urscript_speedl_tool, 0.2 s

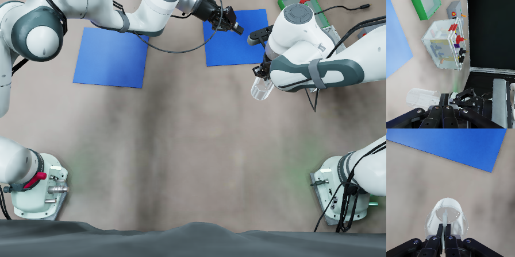R 263 1013 499, 0 100 -1, 94 0 35, 6. L 164 945 639, 87 36 -34, 34 -93 -12, 0. Camera 1146, 1 96 29, 100 -1 0

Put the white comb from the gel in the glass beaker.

speedl(in_tool([0.000, 0.000, 0.073, 0.00, 0.00, 0.00]), a=5) # right
rq_move(254) # right
speedl(in_tool([0.000, 0.000, 0.000, 0.00, 0.00, 0.00]), a=5) # left
rq_move(255) # left
